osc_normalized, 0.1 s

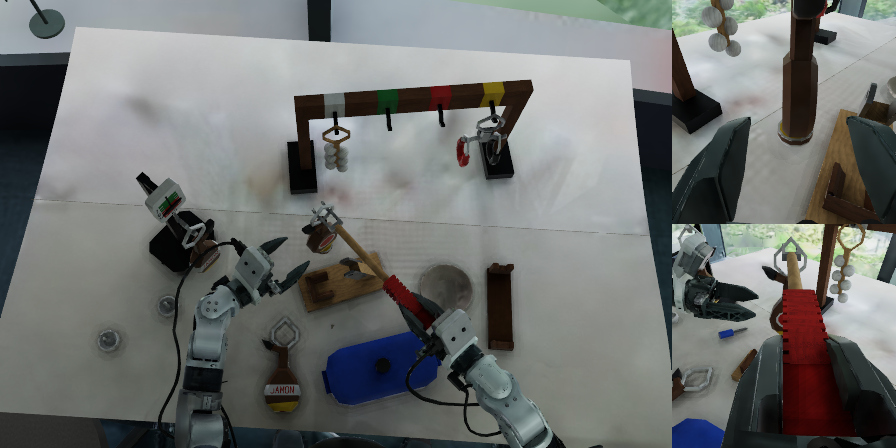R 311 -81 211, 71 69 -16, 70 -71 1, 22. L 415 112 113, 69 -70 -17, -71 -71 0, 55. Camera 73 27 1132, 37 1 -93, 6 -100 1

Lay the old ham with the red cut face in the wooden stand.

[0.000, 0.000, 0.000, 0.000, 0.000, 0.000, 1.00, 0.007, -0.004, -0.005, 0.000, 0.000, 0.000, -0.32]
